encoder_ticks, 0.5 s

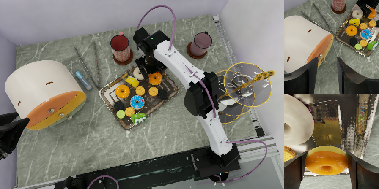R joints 24 147 136 -77 0 8, 422 -112 34, 2 1 -100, 28 -96 0, 68. L joints 25 63 91 -69 51 35, 251 294 375, 76 -49 -42, -54 -84 0, 34. Camera 148 3 761, 25 -5 -97, -20 -98 0
2325,3721,3590,1167,2048,2136,68,2337,2765,3082,1263,2628,2441,34

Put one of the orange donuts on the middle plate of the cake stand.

2288,3672,3675,992,2110,2017,61,2337,2765,3082,1263,2628,2441,35
